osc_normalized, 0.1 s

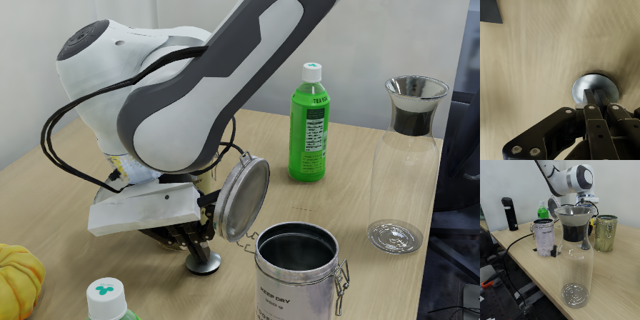R 552 -84 30, -27 -24 -93, 94 13 -30, 6. Camera 293 533 542, 27 -83 -48, -95 -31 0

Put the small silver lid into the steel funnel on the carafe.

[0.003, 0.004, 0.020, -0.001, -0.005, -0.001, 1.00]
